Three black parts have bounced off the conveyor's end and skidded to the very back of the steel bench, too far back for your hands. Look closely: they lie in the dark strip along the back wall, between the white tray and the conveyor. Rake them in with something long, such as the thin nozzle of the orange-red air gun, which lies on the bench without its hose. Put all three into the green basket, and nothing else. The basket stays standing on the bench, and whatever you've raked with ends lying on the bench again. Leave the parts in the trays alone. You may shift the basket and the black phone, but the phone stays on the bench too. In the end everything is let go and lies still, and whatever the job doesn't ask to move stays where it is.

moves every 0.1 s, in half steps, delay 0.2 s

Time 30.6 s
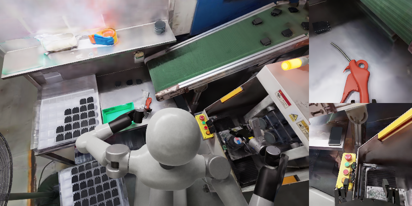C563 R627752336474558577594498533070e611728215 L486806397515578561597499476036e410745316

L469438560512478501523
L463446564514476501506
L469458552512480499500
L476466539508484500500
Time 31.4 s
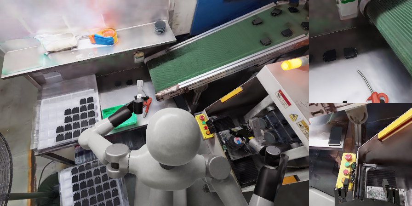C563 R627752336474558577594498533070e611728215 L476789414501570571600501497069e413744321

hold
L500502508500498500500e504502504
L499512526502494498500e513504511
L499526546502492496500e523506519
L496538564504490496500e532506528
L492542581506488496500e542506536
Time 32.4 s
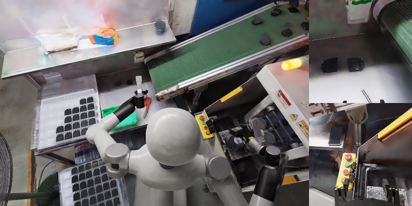C563 R627752336474558577594498533070e611728215 L474799434495566575600497509069e422745329

L482512577512494505500e550492533
L484504565512496507500e546492528
L489498549510496505500e535494520
L493498526506498504500e523496513
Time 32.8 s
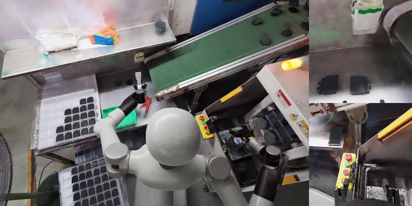C563 R627752336474558577594498533070e611728215 L469803451489558581599499515069e432744336

L501498510e508498506
hold
hold
hold
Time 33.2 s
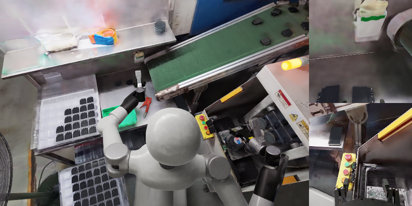C563 R627752336474558577594498533070e611728215 L468803456486555583599500516069e437743338

hold
L500506508
L499512516
L499514518
L499514518
L499516516
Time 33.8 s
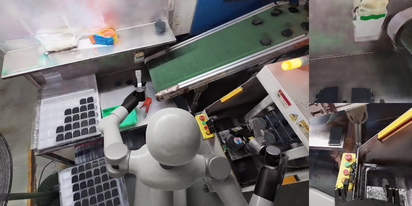C563 R627752336474558577594498533070e611728215 L468804458487555583599500516069e439743339

L499516516
L499518514
L499516514
L498510508498500500460
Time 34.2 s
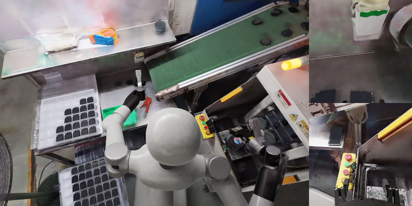C563 R627752336474558577594498533070e611728215 L468807462487555583599500516069e444743341

L500502504498500500460
L500500500500500500460
L500500500500500500460
L502502498500500500460
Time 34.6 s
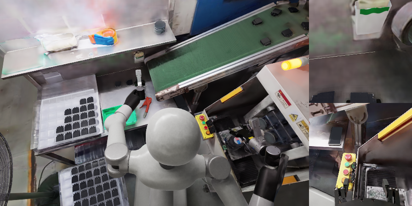C563 R627752336474558577594498533070e611728215 L467809463487555582599500516055e447743341

L500502498498500500460
L499474484498504500490
L500442470500506500490
L487434449500520502490
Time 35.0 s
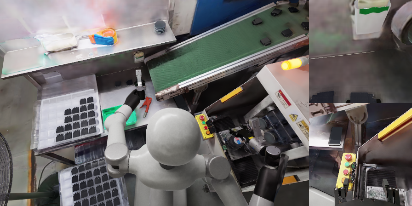C563 R627752336474558577594498533070e611728215 L468808463487556582599500515055e445743341

L482444431498534502490
L470452424496538502490
L472454423496538502490
L474452425496538502490
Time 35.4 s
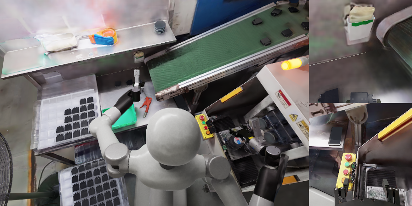C563 R627752336474558577594498533070e611728215 L467796452502556583600501497055e424739334

L472448425498538504490
L472446427498538504490
L472448427496536502490
L472448427498536502490
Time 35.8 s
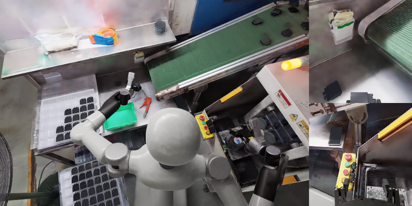C563 R627752336474558577594498533070e611728215 L464787436525559577595501468055e405729322

L474448427498536504490
L474450427498536504490
L474446429498538502490
L472448427496536502490
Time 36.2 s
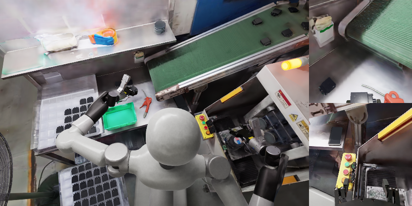C563 R627752336474558577594498533070e611728215 L461777420544561566582501443055e395719310

L474448429498536502490
L476448429498536502490
L476446429498536502490
L479452443500530502490
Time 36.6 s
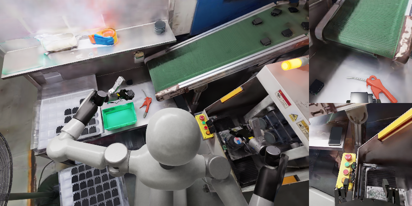C563 R627752336474558577594498533070e611728215 L457767404560563549563500422055e390712300

L480460457500524502490
L489478479500512500490
L494490498
hold
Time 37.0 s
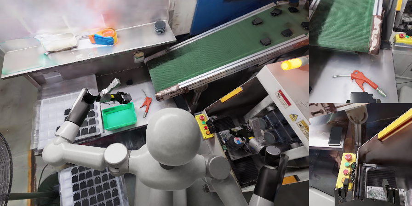C563 R627752336474558577594498533070e611728215 L454759393568564534545500411055e389709295

L496498502
L496498502
hold
hold
hold
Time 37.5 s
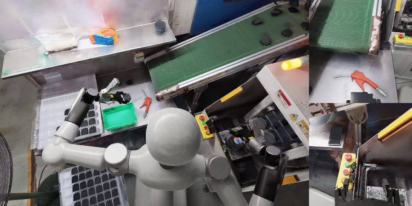C563 R627752336474558577594498533070e611728215 L454759393569564534545500411055e389709294

L498516498e500502500
L494562492500502502490e500508500
L489618479498506504490e502516502
L490652458496508502490e502522504
L493658442496508500490e502524502
L492640434494508498490e502522498
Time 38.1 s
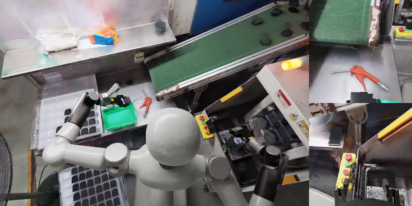C563 R627752336474558577594498533070e611728215 L452773391569564534542502409055e389711294

L497594448494504498490e502516500
L499544474e500506500
L502512492
hold
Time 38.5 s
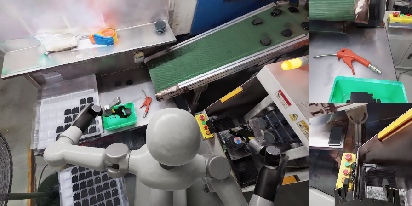C563 R627752336474558577594498533070e611728215 L451795381571564530539500408055e389714294

hold
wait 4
L504512500
L504522500
L500530498
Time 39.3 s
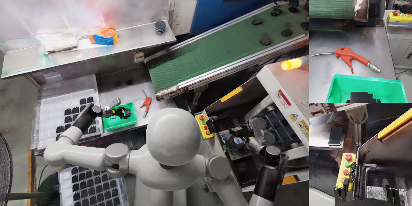C563 R627752336474558577594498533070e611728215 L451796381571564529539500408055e389715294

L498530498
L498530498498502500490
L500530498
L500528498
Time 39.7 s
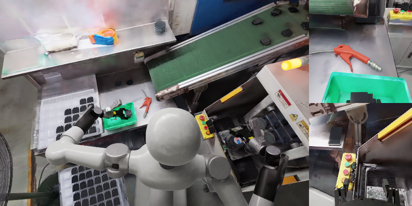C563 R627752336474558577594498533070e611728215 L451801381571564529538500408055e390717296

L500528496
L498518498500500502514
L498508498500500502510
L498502500500500500508
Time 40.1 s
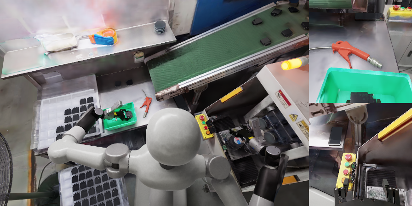C563 R627752336474558577594498533070e611728215 L452806381571564528537500407055e391719298

hold
hold
hold
L496470498
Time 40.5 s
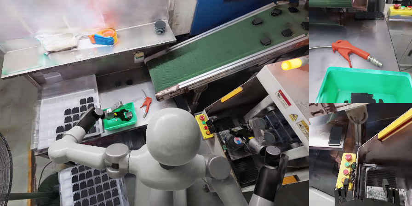C563 R627752336474558577594498533070e611728215 L451806381571565529537500407064e391719298

L494438496
L491408511502494500506
L491398517502488500506
L494420532504476500500
L494448544504466502500
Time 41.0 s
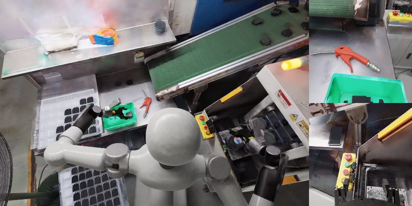C563 R627752336474558577594498533070e611728215 L451794381570565530540498408067e389714294

L498466544502464502500
L498466544502464500500
L498466544502464500500
L499466546504464500500
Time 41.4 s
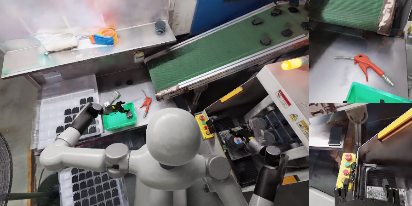C563 R627752336474558577594498533070e611728215 L450784390561564547561500421069e388710290

L500470538504470500500
L502476530502476500500
L505486516500488500500
L506492506
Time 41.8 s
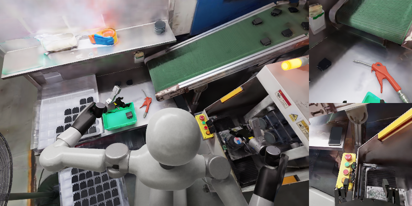C563 R627752336474558577594498533070e611728215 L449779398547564561579501438069e388710290

L502496502
L502496502
hold
hold
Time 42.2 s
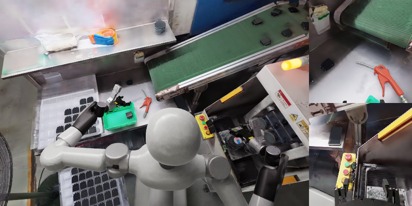C563 R627752336474558577594498533070e611728215 L449777399545564562581501441069e388710291

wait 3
L499500510502498500500e500504504
L492504538504490498500e505514520
L484512575508480496500e510530543
L482520605510472493500e519544563
L483528623508466494500e530556580
L483536633508460494500e543562592
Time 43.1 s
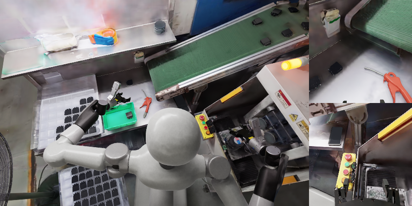C563 R627752336474558577594498533070e611728215 L447778410540560569586501450069e390714297

L489540635506456494500e557562597
L495552622502454494500e571560598
L504556606500454496500e583556594
L513560585496456498500e589550585
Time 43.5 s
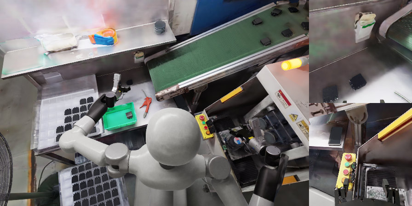C563 R627752336474558577594498533070e611728215 L442786437518555581598499479069e399726314

L522556565494460500500e592540575
L524550545492464500500e587532561
L525542527492470500500e577522548
L521530515494478500500e560514533
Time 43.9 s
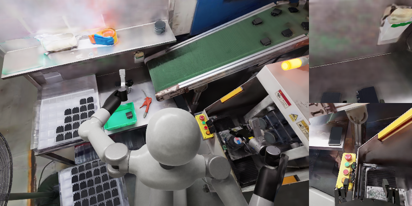C563 R627752336474558577594498533070e611728215 L443797453492558581599499510069e416735330

L514518507496488502500e535508518
L504508502e514504507
L498502500
L494500500
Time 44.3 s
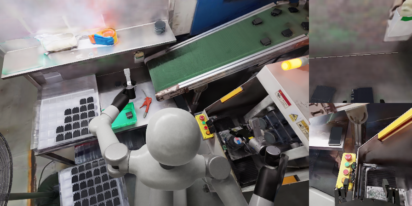C563 R627752336474558577594498533070e611728215 L447802456481561577597500523069e427738337

L494500500
L494500500
L494500500
L496500500
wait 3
L494508506
L493514514
L499516518
L503514518
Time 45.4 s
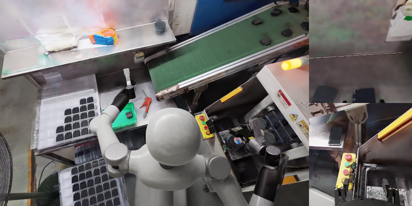C563 R627752336474558577594498533070e611728215 L445803456480561577597501524069e428738337

L501516518
L501518518502500500500
L503518516
L505518514
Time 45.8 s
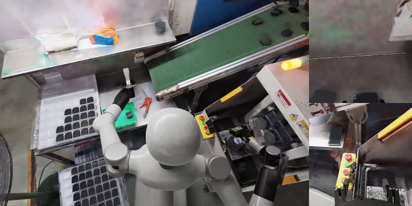C563 R627752336474558577594498533070e611728215 L444807460480561577597500525069e433739339

L507510510500500500460
L508502504500500500460
L508500502500502500460
L506500500500502500460
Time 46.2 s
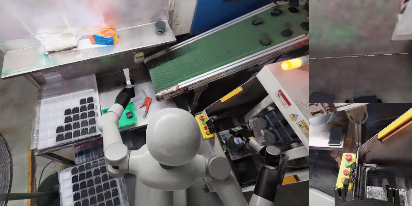C563 R627752336474558577594498533070e611728215 L444809462480561577597500525057e437740341

L506500500500502500460
L504500500500502500460
L505474486500504500490
L506446472500506500490
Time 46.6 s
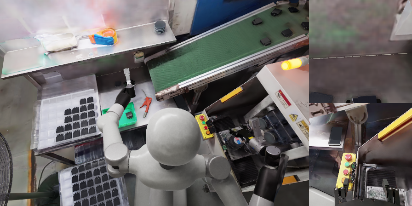C563 R627752336474558577594498533070e611728215 L444809462480560577597500525055e436739340

L495440452498520500490
L493448440494532502490
L482456433494536504490
L490456434494536504490
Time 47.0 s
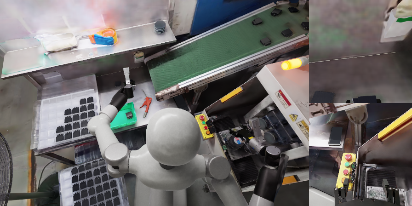C563 R627752336474558577594498533070e611728215 L446800455488562578599501514055e423736335

L486456435494536504490
L489454437494536502490
L486456435494536504490
L488456435496536504490
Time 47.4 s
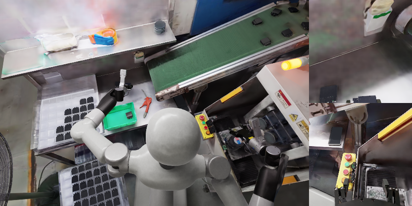C563 R627752336474558577594498533070e611728215 L445792442508565575599503487055e406727324

L488456435494534502490
L486456435494534504490
L489454437496536504490
L488456435494536502490
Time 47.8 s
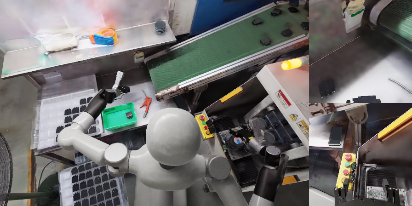C563 R627752336474558577594498533070e611728215 L444784428526569568592504461055e397719313

L489462447494528502490
L490468458496522502490
L497482478500512502490
L496492494
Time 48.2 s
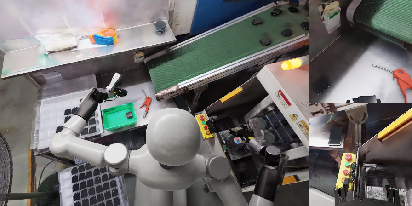C563 R627752336474558577594498533070e611728215 L442776416539572557580504440055e392713305

hold
hold
hold
hold
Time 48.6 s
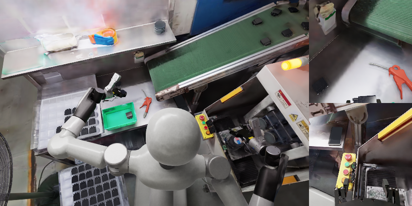C563 R627752336474558577594498533070e611728215 L442774414541572556578505437055e391712303

L499506490500506500490e498496496
L496520462500520502490e493490482
L490542420498536506490e488482463
L485562377492550506490e485480449
L484570347486554505490e487484445
L480564349484548503490e489488449
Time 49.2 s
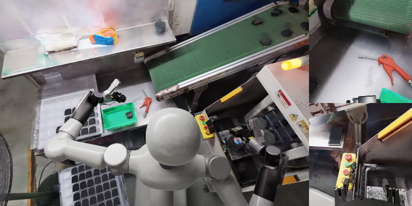C563 R627752336474558577594498533070e611728215 L441780402549574546563506423055e390710299

L486542391488530501490e494494464
L493516454494512500490e497496484
L499502490
hold
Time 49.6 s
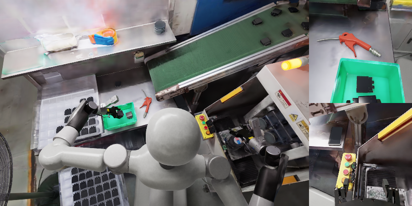C563 R627752336474558577594498533070e611728215 L438791377558578524539500408055e388708290

hold
hold
L502512500
L502522500
L500528498
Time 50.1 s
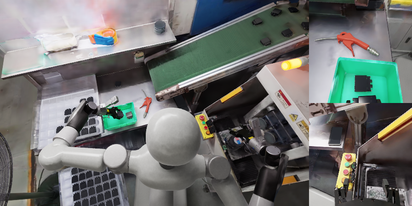C563 R627752336474558577594498533070e611728215 L438791377558578524538500407055e388708290

L500526498
L500526498
L500528500
L500528500
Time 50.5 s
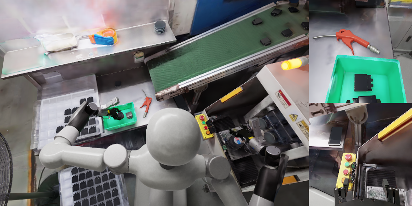C563 R627752336474558577594498533070e611728215 L439796377558578524538500407055e388708292

L500528498
L500528498
L500528498
L502526498
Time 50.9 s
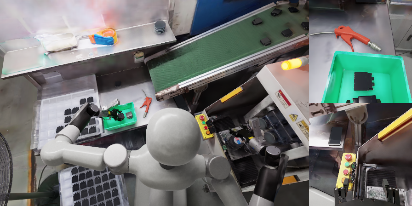C563 R627752336474558577594498533070e611728215 L439801377558578524538500407055e389709295

L502526498
L500518498500498500514
L500508498500498500510
L500502500500500500508
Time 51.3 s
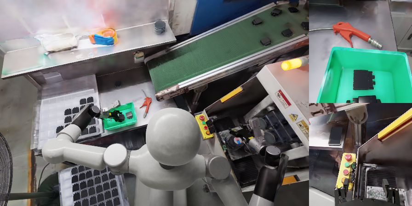C563 R627752336474558577594498533070e611728215 L439805377558578524538500407055e389710297

hold
hold
hold
L498474498
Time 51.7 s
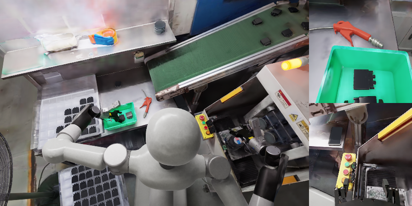C563 R627752336474558577594498533070e611728215 L439806377558578524538500408064e389710296

L496446496
L492414502502498500506
L492398502502496500506
L494408506504490500500
L496426506506484498500
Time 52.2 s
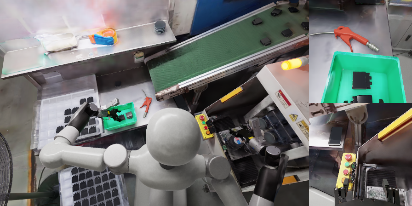C563 R627752336474558577594498533070e611728215 L438795376558578523538498408067e388708291

L500460502504490498500
L498486502
hold
hold
